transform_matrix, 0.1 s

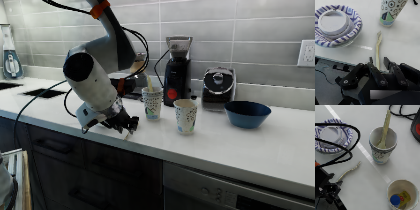R 409 42 29, 46 44 -77, 70 -72 1, 38. Camera 158 -575 357, 50 80 -34, 84 -54 -2
matrix: 0.549 0.695 0.464 0.409 0.542 -0.718 0.437 0.042 0.637 0.012 -0.771 0.029; gripper: 0.038

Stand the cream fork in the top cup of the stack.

matrix: 0.545 0.698 0.464 0.419 0.535 -0.716 0.448 0.047 0.645 0.004 -0.764 0.015
